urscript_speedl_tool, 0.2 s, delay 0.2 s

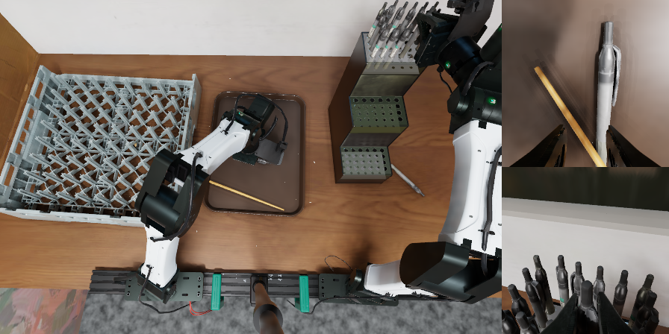R 327 465 464, -25 21 95, 97 2 25, 11. L -5 858 357, 8 98 17, -31 19 -93, 25. Camera 906, -1 94 34, 100 1 0

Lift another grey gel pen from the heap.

speedl(in_tool([-0.001, 0.003, 0.001, 0.00, 0.00, 0.00]), a=5) # right
rq_move(255) # right
speedl(in_tool([0.000, 0.000, 0.000, 0.00, 0.00, 0.00]), a=5) # left
rq_move(190) # left
